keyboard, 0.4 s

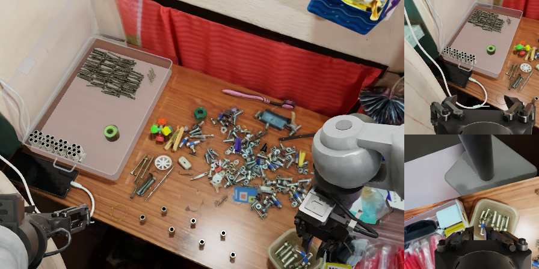R 215 829 195, 5 97 -25, -82 18 55, 20. L -255 720 252, -5 82 57, 100 3 5, 89. Camera 914, 0 87 49, 100 0 0

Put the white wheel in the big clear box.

R> d12 r24 x1
